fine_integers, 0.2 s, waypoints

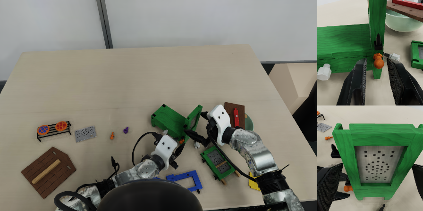R 386 -131 127, 62 70 -34, 75 -67 -1, 81. L 354 -90 63, 71 -67 -20, -69 -72 -3, 24. Camera 19 2 671, 63 -3 -78, -2 -100 2
38561,-13078,12729,-20523,-9074,-14282,8108,35382,-8960,6264,19709,-8198,16363,2441

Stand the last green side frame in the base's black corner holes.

38595,-13140,13129,-20384,-9101,-14411,8200,35382,-8960,6266,19703,-8197,16358,2546
